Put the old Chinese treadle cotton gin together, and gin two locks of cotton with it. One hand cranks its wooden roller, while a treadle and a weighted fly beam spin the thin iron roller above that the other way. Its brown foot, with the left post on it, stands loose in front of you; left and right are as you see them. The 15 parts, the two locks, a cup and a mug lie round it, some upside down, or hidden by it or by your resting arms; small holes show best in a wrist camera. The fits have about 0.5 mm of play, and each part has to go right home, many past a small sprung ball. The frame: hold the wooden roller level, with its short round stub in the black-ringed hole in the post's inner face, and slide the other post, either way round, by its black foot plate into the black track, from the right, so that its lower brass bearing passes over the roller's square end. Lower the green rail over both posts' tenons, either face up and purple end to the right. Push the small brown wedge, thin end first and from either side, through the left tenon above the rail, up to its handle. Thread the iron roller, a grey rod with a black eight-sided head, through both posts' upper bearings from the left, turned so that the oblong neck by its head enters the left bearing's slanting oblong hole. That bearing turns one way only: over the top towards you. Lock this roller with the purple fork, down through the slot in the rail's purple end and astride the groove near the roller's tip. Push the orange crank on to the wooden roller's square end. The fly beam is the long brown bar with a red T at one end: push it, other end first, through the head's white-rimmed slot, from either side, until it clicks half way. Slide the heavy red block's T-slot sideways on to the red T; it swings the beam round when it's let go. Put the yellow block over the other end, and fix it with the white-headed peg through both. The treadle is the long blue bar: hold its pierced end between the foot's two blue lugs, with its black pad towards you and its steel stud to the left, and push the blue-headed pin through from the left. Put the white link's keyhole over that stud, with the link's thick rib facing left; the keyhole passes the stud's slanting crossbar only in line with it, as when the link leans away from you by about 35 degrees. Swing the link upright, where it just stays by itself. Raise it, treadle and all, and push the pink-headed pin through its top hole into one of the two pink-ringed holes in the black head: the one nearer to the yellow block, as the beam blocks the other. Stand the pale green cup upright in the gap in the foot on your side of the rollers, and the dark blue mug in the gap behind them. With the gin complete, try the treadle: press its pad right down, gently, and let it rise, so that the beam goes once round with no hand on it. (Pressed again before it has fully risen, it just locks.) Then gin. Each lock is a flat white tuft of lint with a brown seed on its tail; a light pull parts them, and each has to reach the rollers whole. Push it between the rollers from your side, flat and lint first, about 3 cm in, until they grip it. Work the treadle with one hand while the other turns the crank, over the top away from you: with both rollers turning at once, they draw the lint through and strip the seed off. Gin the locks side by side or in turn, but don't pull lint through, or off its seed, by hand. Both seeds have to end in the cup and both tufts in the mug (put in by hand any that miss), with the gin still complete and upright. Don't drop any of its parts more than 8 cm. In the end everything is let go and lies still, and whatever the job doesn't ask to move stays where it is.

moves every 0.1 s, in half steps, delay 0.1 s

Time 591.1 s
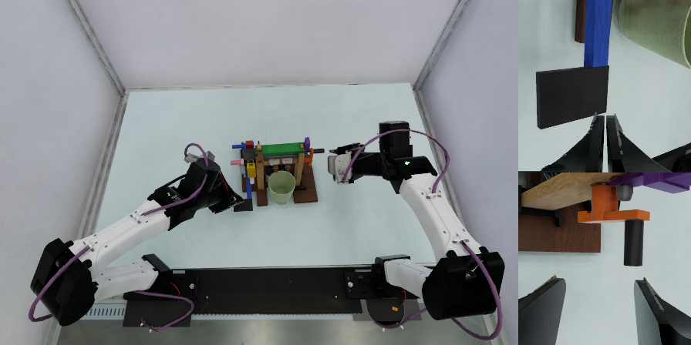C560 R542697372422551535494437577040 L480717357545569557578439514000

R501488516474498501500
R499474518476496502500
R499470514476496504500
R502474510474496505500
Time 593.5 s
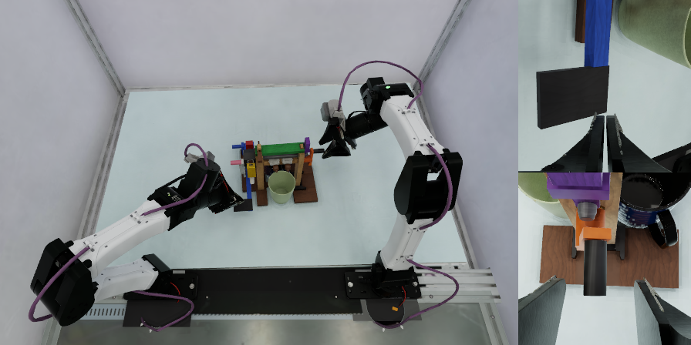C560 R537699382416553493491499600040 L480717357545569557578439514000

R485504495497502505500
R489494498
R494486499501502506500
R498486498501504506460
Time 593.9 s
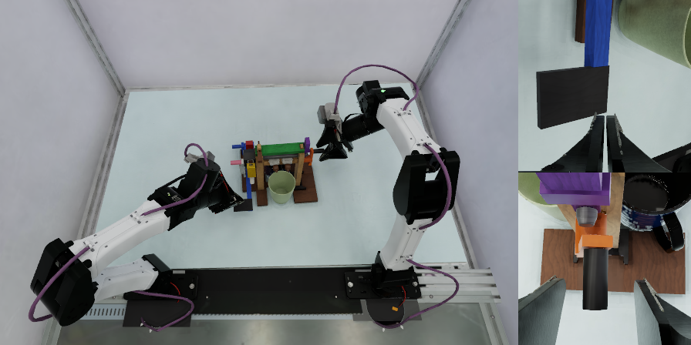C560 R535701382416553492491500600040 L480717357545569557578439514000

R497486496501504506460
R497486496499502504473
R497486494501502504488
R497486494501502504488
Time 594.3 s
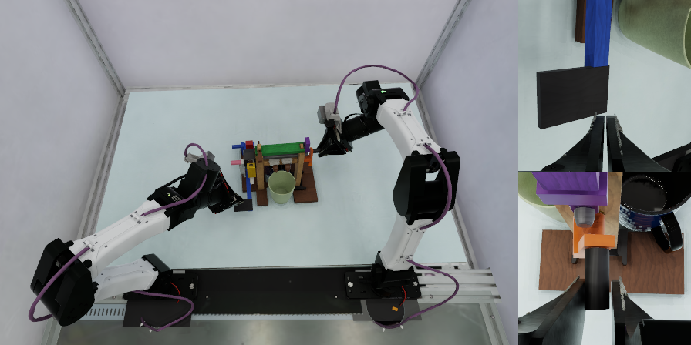C560 R535701382416553493492501600012 L480717357545569557578439514000

R497486496501500504488
R497488496
R496488499
R496488499
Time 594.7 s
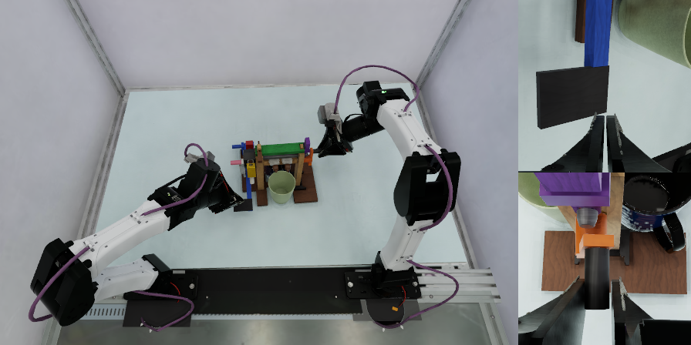C560 R535701382415553493492501600012 L480717357545569557578439514000

R496488499
R498488500
R496488499
R496490501
R496490501
R498490502
R498490502
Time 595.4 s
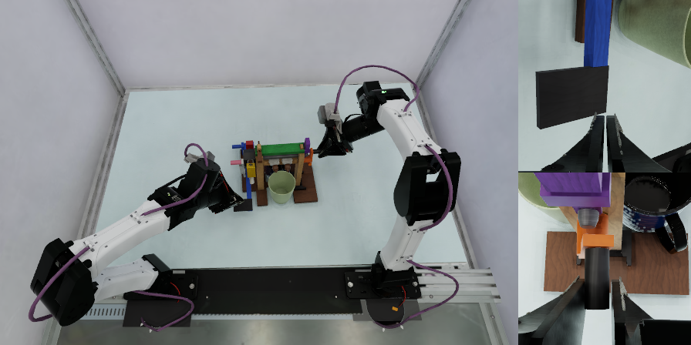C560 R535701381415553492492502600012 L480717357545569557578439514000

R496490503
R496492503
R499494504
R501496504
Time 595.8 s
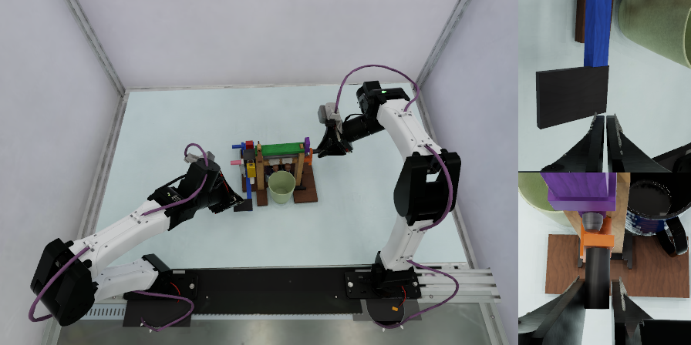C560 R535700381415552492491501600013 L480717357545569557578439514000

R501496504
R499496504
R499496504
R499496504
R501498504
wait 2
R501500514504502499490 L500520502
R503504526508502499490 L500540502
R502512532506502499490 L500560502
R503520540 L505562507
R503530540502502498490 L511554514507500495500
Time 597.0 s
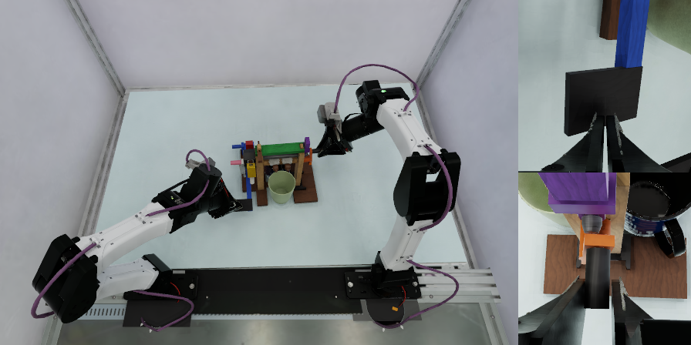C560 R535700382415552492491501600013 L479725355543572554579441516000

R503540540 L509556517507500495500
R502548534500502498490 L505560513506500497500
R504558530 L503556514506498499500
R502568524497502496490 L502546512506498499500
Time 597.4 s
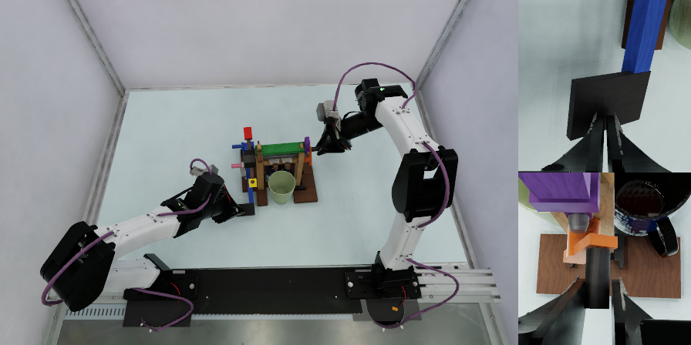C560 R534701384415552492491501600013 L480736356544571555578440515000

R503576516 L502540512506500499500
R503582506493502497490 L500526510506500499500
R503588493491502498490 L499516508
R504586477487500498490 L491518504503496506500
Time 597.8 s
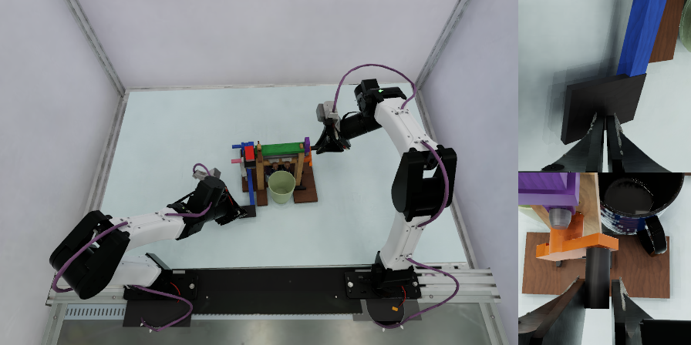C560 R534703386414551494492498600012 L482739357547568556576437513000

R506584466485500495490 L486518503501496506500
R506574454484500493490 L486518501499496508500
R506572442480500490490 L484518501499496508500
R506570436478500490490 L486488499499496508500
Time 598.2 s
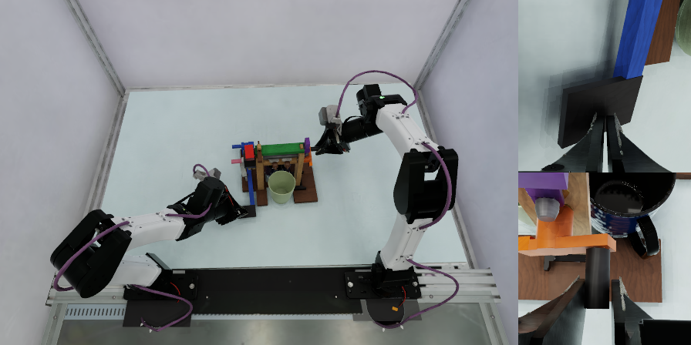C560 R534705386412548498493491599012 L482739357548567556576436512000

R506568432472500489490 L486456499499496508500
R505568426468500490490 L486428499498496509500
R505570426461500489490 L494422501
R504566422459500489490 L503410506
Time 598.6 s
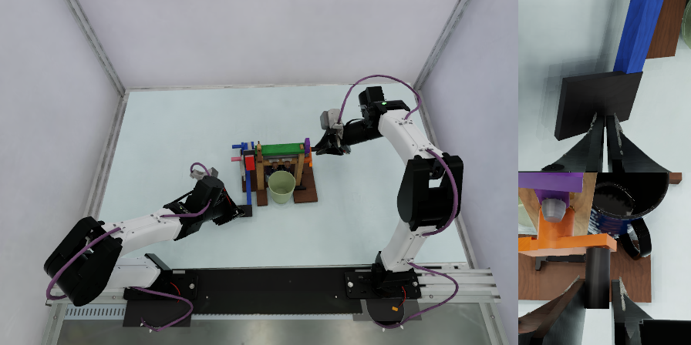C560 R535704386412547502493483598012 L480733357544570556578439514000

R505566420455500490490 L500422502
R505566420455500490490 L497432496
R503566420455500490490 L500434498
R503568420453498488490 L502438500
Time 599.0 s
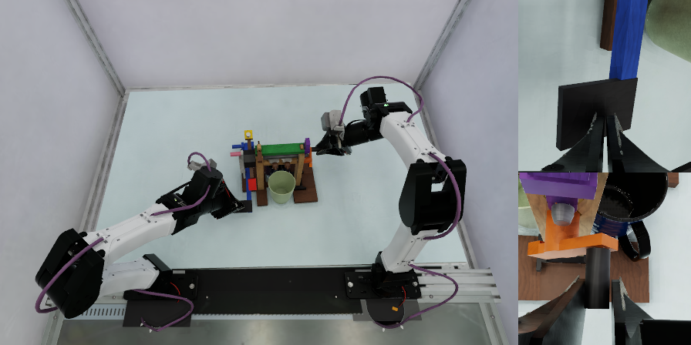C560 R535703385412547503493481598013 L480725357543571556578440515000

R504570422453498488490 L502442502
R504572424453500488490 L505446503506502497500
R505572426453500488490 L505452505505502495500
R504568424455500488490 L507460505507502495500
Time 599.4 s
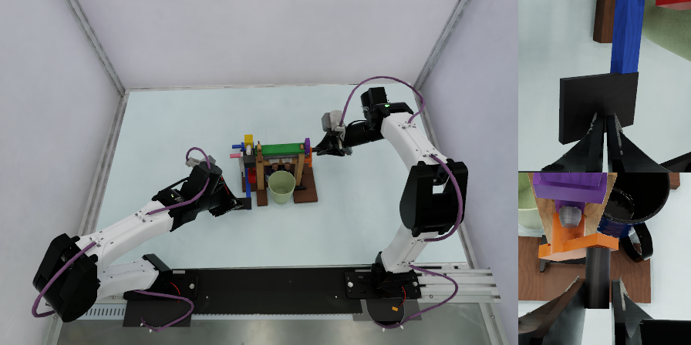C560 R535702384412547503493481598013 L479722356543572555579441516000

R504564424455500488490 L507464505507502495500
R507560426457500488490 L507464507507502495500
R508560431459500487490 L509462506507502495500
R509560439463500487490 L510462508509502494500
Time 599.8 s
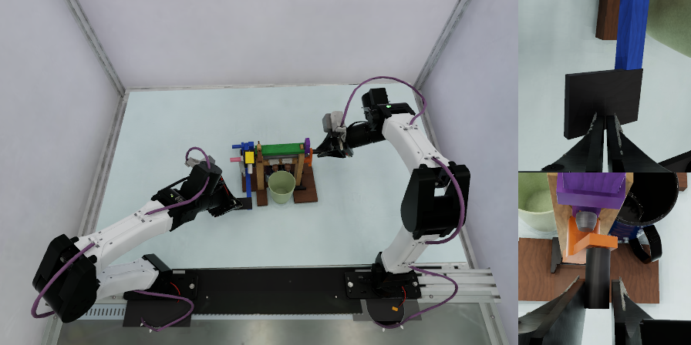C560 R535701381412547501493485599013 L479722356542573554580442517000

R508562446465500486490 L512462508509502492500
R507564452469500485490 L508474509507502495500
R506562456471500487490 L505488505
R507562460471500487490
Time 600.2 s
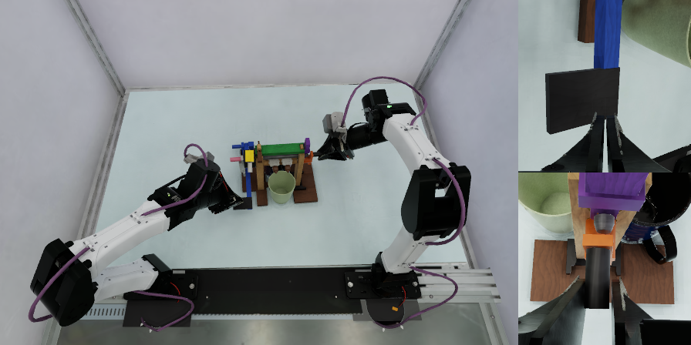C560 R535701379412547500493488599013 L480717357544569557578439514000

R507562460473500487490
R507560462475500486490
R507556470477500488490
R505550481483500487490
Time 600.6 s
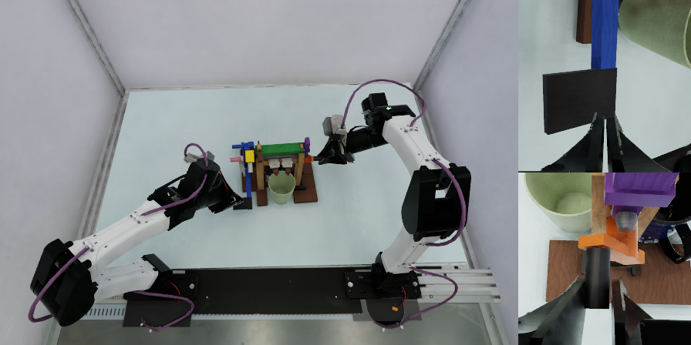C560 R535703375412547496493495600013 L480717357544569557578439514000

R505540493490500490490
R504528501495500493490
R503520506
R503512506
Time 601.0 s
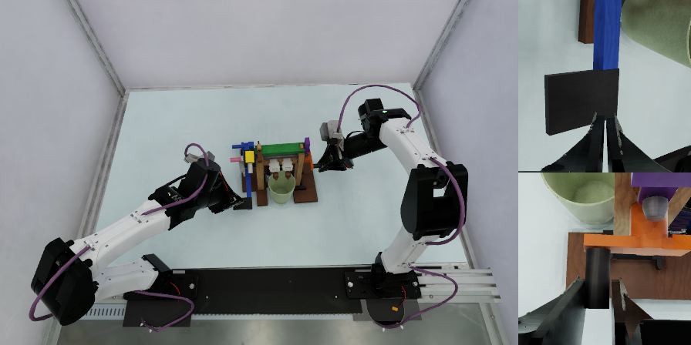C560 R536707373414551493492501600013 L480718357544570557578439514000

R503504506
R503498506
R501498506
R501498506
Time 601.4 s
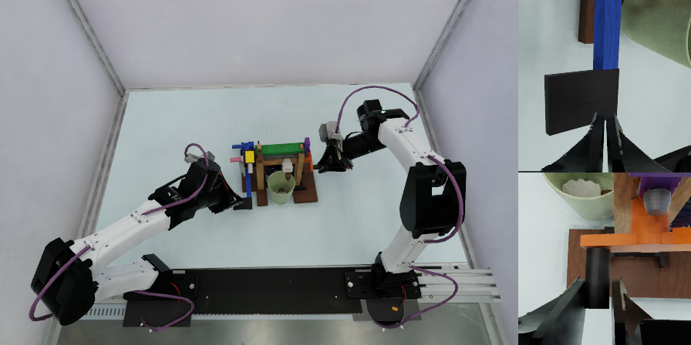C560 R536708373414551493492501600013 L480718357544570557578439514000

R501498506
R503498506
R501498504
R501498504
R501498504
R503498504
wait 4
R500492500
R500484498
R500478498
R500472500
R500466502
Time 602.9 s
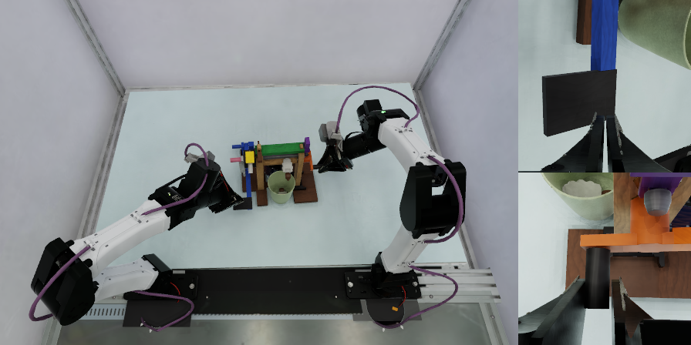C560 R536708373414551493492501600013 L480717357544569557578439514000

R501462504504500501490
R501462506
R499464506
R498462511
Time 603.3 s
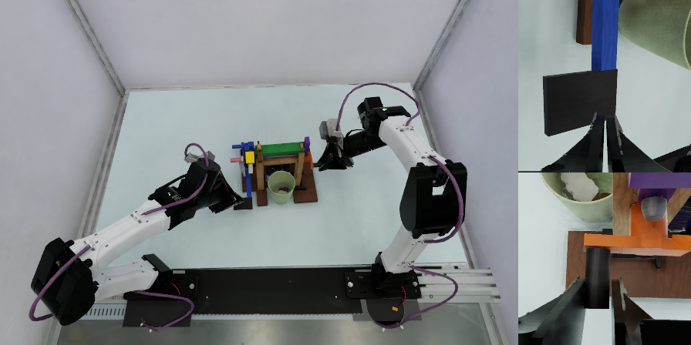C560 R535705374414551493492501600013 L480717357544569557578439514000

R498464513
R501468514
R500476512
R499482508498500498490
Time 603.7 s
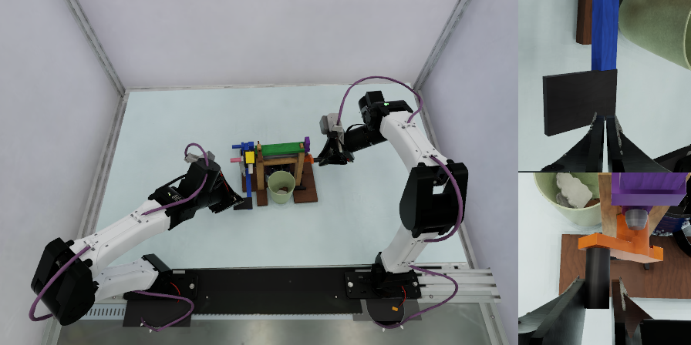C560 R535702376414551494492499600013 L480717357544569557578439514000

R499486508
R499486506
R501488504
R502490502
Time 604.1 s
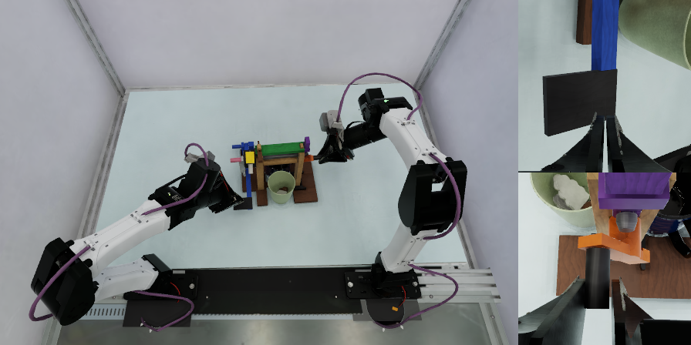C560 R535701377414551494492500600012 L480717357544569557578439514000

R502490502
R502492502
R502492500
R502494498
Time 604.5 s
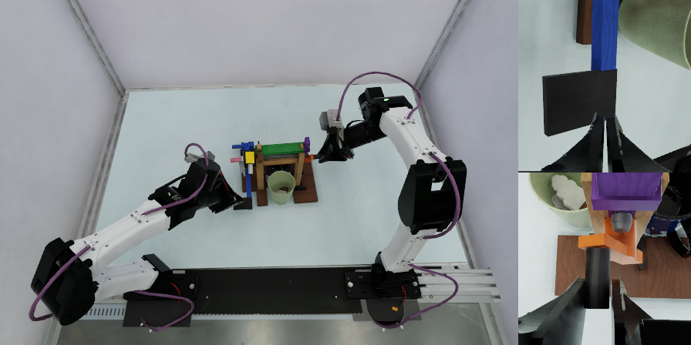C560 R535701377414551494492500600012 L480717357544569557578439514000

R502494498
R500494498
R500496498
R500496498
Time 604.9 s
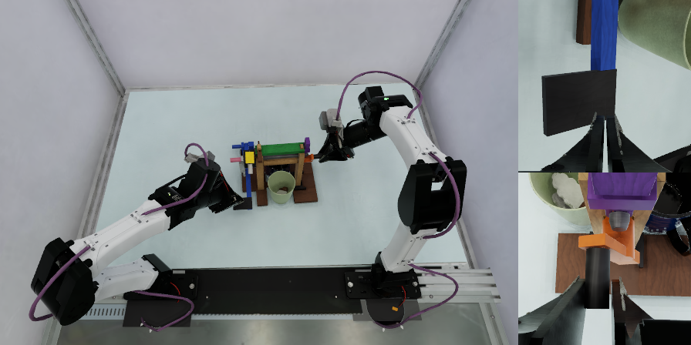C560 R535701377415552493492500600012 L480717357544569557578439514000

R500496498
R500496498
R500496498
R500496498
R498496498
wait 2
L509500496505500505500
L521502492508502511500
L530502488513502516500
L529500495518498519500
L524500500522494520500
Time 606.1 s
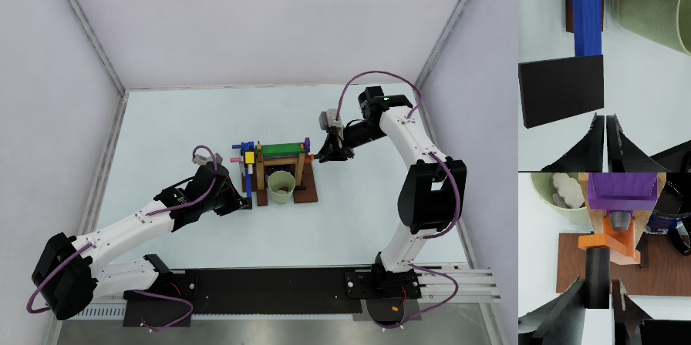C560 R535701377415552493492500600012 L485718354545570556581442507000

L521498504526490520500
L520496507528490517500
L518494509530488517500
L518492511532488517500
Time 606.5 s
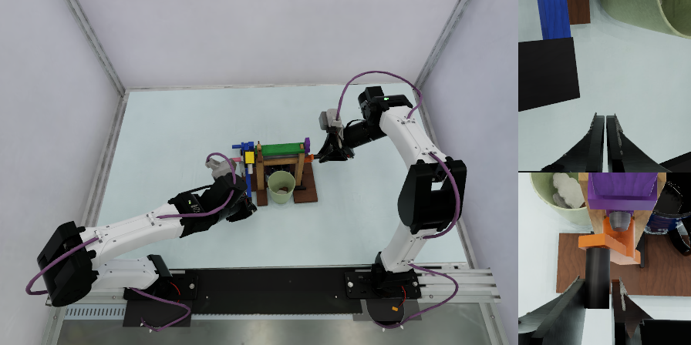C560 R535701377415552493492500600012 L491718351540567562587450498000

L520490510533488514500
L518490509533488514500
L516490509535488514500
L516490509535486514514
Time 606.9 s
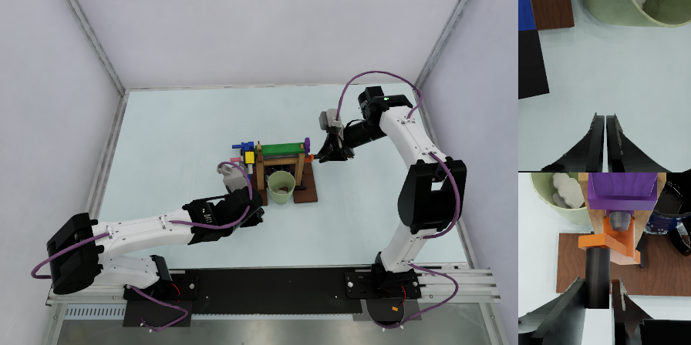C560 R535701377415552493492500600012 L496718349536562570590457491000

L516492509537486515508
L514496510540484517521
L512498508542484519512
L506506509545480522538
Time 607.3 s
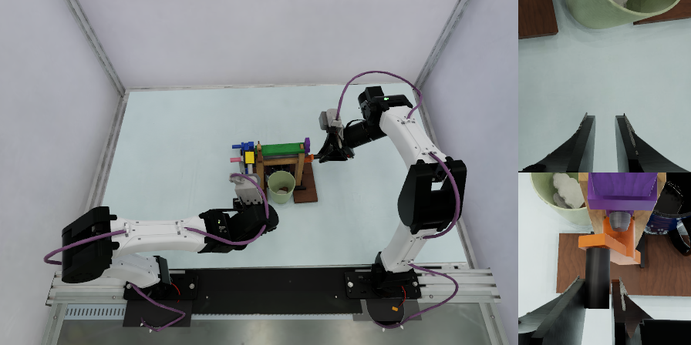C560 R535701377415552493492500600012 L501719347532554578593467485021

L501512508548476526528
L495514505548470530540
L488514500549466532529
L493510497552468529532
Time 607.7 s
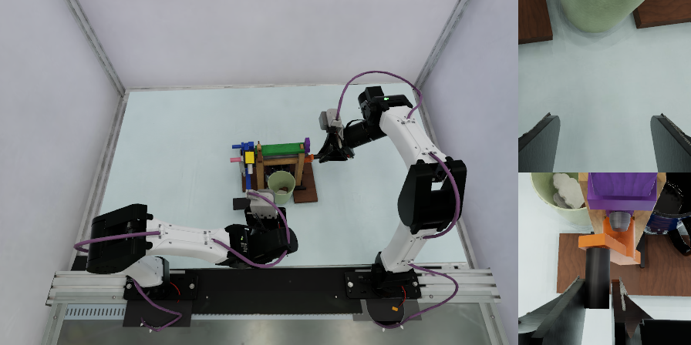C560 R535701377415552493492500600012 L506723345521543588597482486070

L496510499556472530516
L494516511550480527507
L495518525543486523500
L488510535533490514500
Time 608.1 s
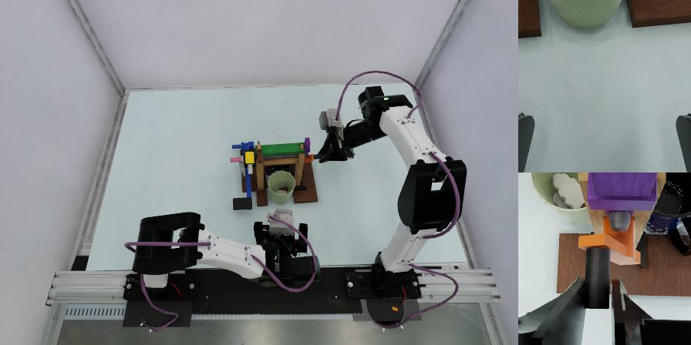C560 R535701377415552493492500600012 L510729342511529595599495490085

L494502536526492509500
L490502536522492508500
L484508535518492511500
L480512534517492513500
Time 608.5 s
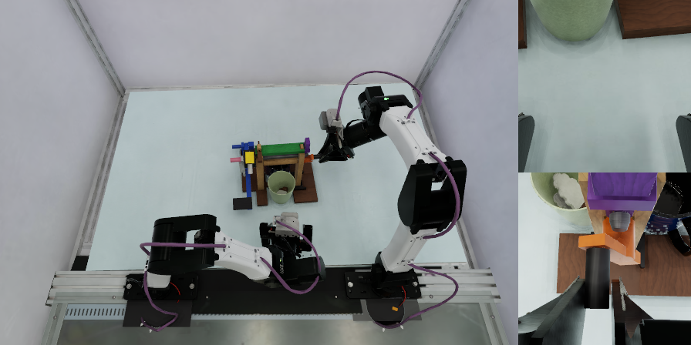C560 R535701377415552493492500600012 L514730346511523597599493490085

L475514531515494516500
L471512530515494516500
L471512530515494514500
L471510530513494514500
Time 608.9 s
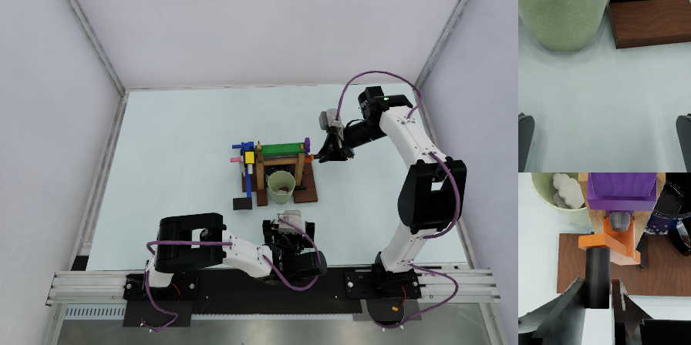C560 R535700377415552493492500600012 L515732349512521597599494489085

L471510530513492514500
L469508528513492514500
L468510526510494512500
L464510525511494514500
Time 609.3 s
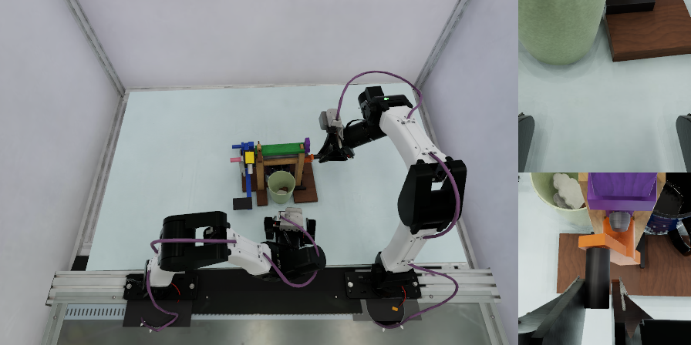C560 R535700377415552493492500600012 L516732352512518598599495489085

L464508527510494512500
L466508527508494513500
L466508525508494513500
L466508525508494513500
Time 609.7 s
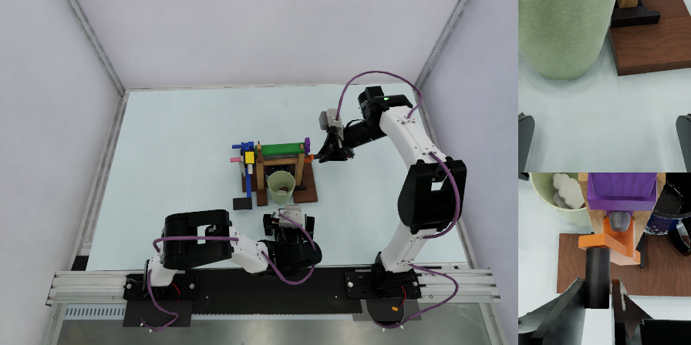C560 R535700377415552493492500600012 L516731355511515598599495489085

L466510523508496513500
L466510523506496513500
L466506523506496511500
L467504520506496511500
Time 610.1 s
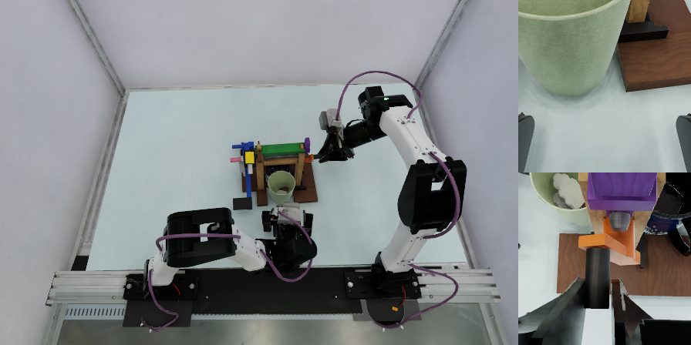C560 R535700377415552493492500600012 L514731358511512599599496490085

L467506520506498511500
L467506518506498511500
L465506521506498511500
L470506514504498511500
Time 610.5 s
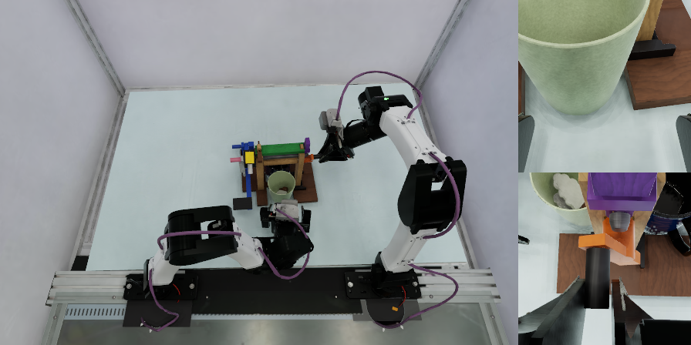C560 R535700377415552493492500600012 L513729360511510599599497490085

L473510509502498510500
L476514504500498510500
L476518502500498512500
L474518501498498513500
